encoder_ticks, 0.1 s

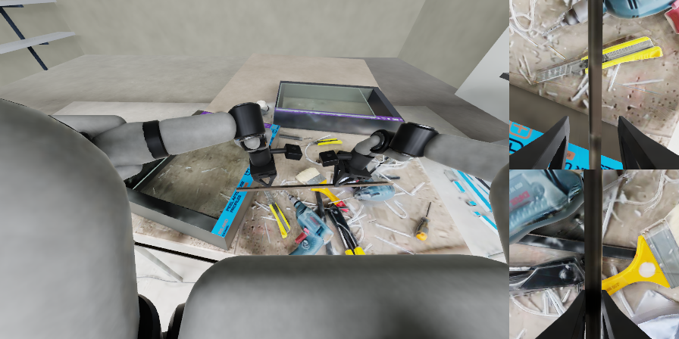R joints -26 75 -32 -131 -2 31 -70, 439 -209 143, -1 25 -97, 100 5 0, 12. L joints -56 40 -63 -123 12 68 -52, 429 19 170, 1 -24 -97, -100 -5 1, 38. Torso joints 678. Base. Camera 63 61 588, 70 -1 -71, -1 -100 0
1752,2906,1682,556,2029,2402,1248,12,1416,2504,1330,648,2180,2818,1458,38,678,0,0,2048

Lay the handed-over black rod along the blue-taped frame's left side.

1752,2906,1682,556,2029,2402,1248,0,1427,2478,1323,664,2173,2825,1468,37,678,0,0,2048
